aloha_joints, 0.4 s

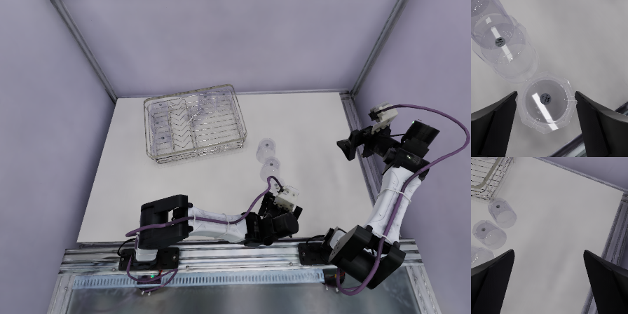R joints -37 64 62 -38 -57 -35, 298 -365 280, 85 41 -34, 44 -90 0, 90. L joints -85 112 68 2 -44 -33, 142 -155 80, 73 -47 -49, -53 -85 1, 72. Camera -156 -6 947, 51 1 -86, -3 -100 -2
[-1.484, 1.959, 1.181, 0.029, -0.763, -0.578, 0.80, -0.649, 1.113, 1.081, -0.657, -0.989, -0.605, 1.00]

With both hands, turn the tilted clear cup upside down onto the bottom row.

[-1.482, 1.957, 1.172, 0.030, -0.747, -0.577, 1.00, -0.649, 1.113, 1.081, -0.657, -0.989, -0.605, 1.00]
